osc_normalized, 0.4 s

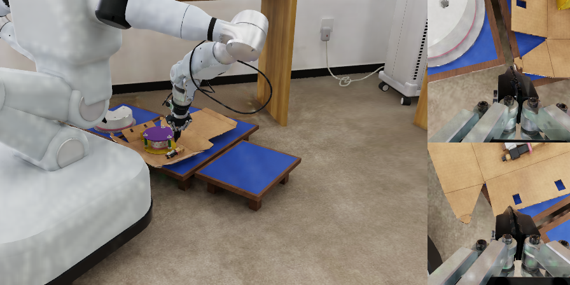R 270 -153 224, 12 29 -95, 83 -55 -6, 0. L 271 230 197, 45 -11 -88, -24 -97 0, 0. Camera -823 -1100 959, 73 51 -46, 58 -82 0

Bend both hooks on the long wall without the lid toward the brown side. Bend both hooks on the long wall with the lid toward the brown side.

[-0.128, -0.001, -0.035, -0.059, 0.044, -0.467, 1.00, 0.000, 0.000, 0.000, 0.000, 0.000, 0.000, 1.00]
